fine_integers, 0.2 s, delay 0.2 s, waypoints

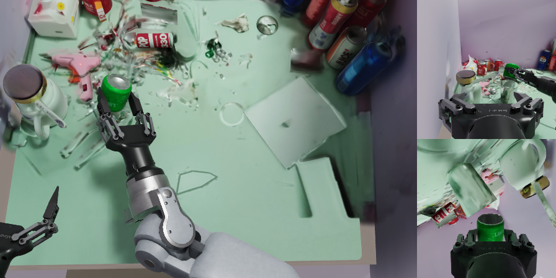R 591 124 136, 93 35 -8, -26 81 53, 54. L 416 252 174, 94 -17 -29, -18 -98 2, 102. Camera 302 -5 843, 27 -7 -96, -1 -100 6
59131,12370,13582,1732,16927,6990,5431,41563,25226,17370,24198,-1956,17959,10180

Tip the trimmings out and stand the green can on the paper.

58742,12516,12923,927,16870,6288,4173,41556,25219,17346,24200,-1960,17954,10180
